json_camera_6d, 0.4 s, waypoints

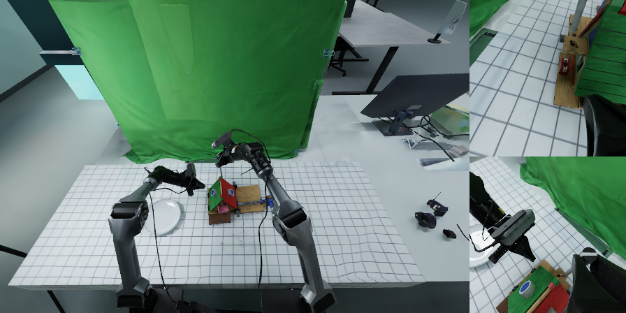R -64 0 841, -56 10 82, 62 -60 50, 14. L -161 147 952, 76 31 56, 24 67 -70, 0. Camera 899, -1 -65 -76
{"right": {"position": [-0.064, 0.000, 0.841], "rotation": [-0.541, -0.794, -0.278, 0.624, -0.600, 0.501], "gripper": 0.014}, "left": {"position": [-0.161, 0.147, 0.952], "rotation": [0.598, -0.673, -0.435, 0.242, 0.669, -0.702], "gripper": 0.000}}

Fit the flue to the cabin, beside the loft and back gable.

{"right": {"position": [-0.064, 0.004, 0.831], "rotation": [-0.509, -0.795, -0.330, 0.628, -0.605, 0.490], "gripper": 0.000}, "left": {"position": [-0.161, 0.147, 0.952], "rotation": [0.598, -0.672, -0.436, 0.242, 0.670, -0.702], "gripper": 0.000}}
